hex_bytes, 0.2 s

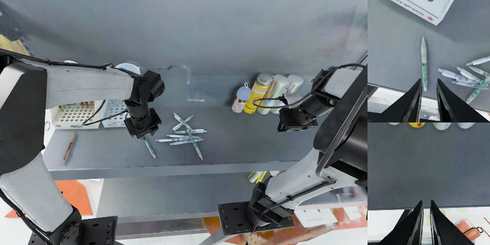R 374 470 374, -4 97 23, 100 2 9, 15. L -104 509 355, 4 99 9, 85 -8 51, 27. Camera 565, 4 77 63, 100 -5 0

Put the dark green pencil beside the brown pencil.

80480280E8078027FEDA27F47F883880F7EB800B7E
